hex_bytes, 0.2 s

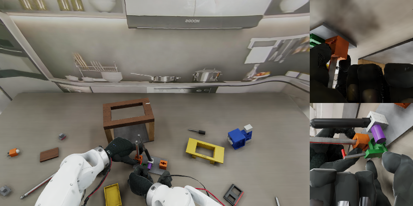R -40 670 299, 16 76 63, 94 8 -34, 19, tips -17 -135 175, -17 -166 176, -15 -132 119, 0 -126 108, 13 -127 98. L -60 659 367, 71 68 -18, 23 2 97, 21, tips -8 139 188, -8 170 182, -9 142 118, 2 139 106, 16 129 87. Camera 694, 1 69 72, 100 -1 0

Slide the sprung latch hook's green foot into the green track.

7F9801806800800800C8A8008008008008008008008008008008008008008008007FD801803800800800DBD800800800800800800800800800800800800800800800
